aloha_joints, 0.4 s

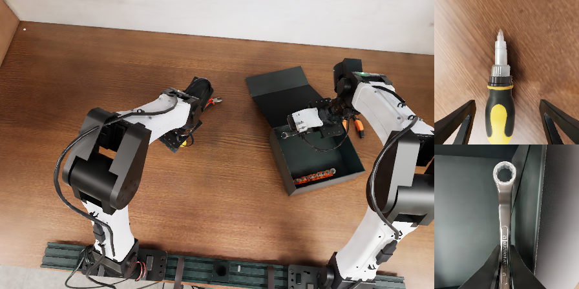R joints 1 116 86 -56 -14 -110, 398 -203 62, 7 23 -97, 92 35 15, 9. L joints -20 113 70 -42 -18 -76, 360 176 22, 18 26 -95, 83 -55 1, 71. Camera 8 32 803, 39 3 -92, 10 -100 1
[-0.355, 1.969, 1.219, -0.725, -0.308, -1.320, 0.75, 0.018, 2.028, 1.502, -0.969, -0.238, -1.919, 0.09]

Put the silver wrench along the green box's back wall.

[-0.352, 1.968, 1.199, -0.724, -0.298, -1.299, 0.76, 0.028, 2.099, 1.443, -0.926, -0.233, -1.910, 0.00]
